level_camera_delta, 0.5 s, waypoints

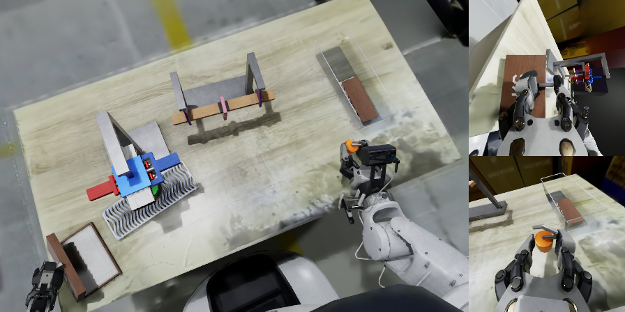R 293 833 255, -17 28 95, 98 12 15, 41. L -395 783 -37, -3 28 96, 38 -89 27, 31. Camera 908, 0 96 26, 100 0 0

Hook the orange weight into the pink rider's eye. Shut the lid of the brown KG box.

R421500511502487506459 L524507515483501524469
